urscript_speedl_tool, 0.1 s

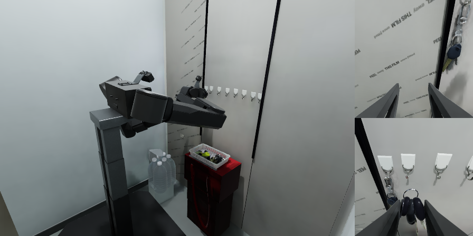R 182 267 1204, 71 24 66, 68 -2 -73, 34. L 65 392 1311, 75 4 66, 66 1 -75, 42. Base. Camera 878, 0 34 94, 100 0 0

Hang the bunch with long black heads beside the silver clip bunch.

speedl(in_tool([0.019, -0.021, 0.009, -0.05, 0.08, 0.04]), a=5) # right
rq_move(255) # right
speedl(in_tool([-0.024, -0.070, -0.030, 0.08, -0.04, -0.06]), a=5) # left
rq_move(144) # left
set_base([0.000, 0.000, 0.02])
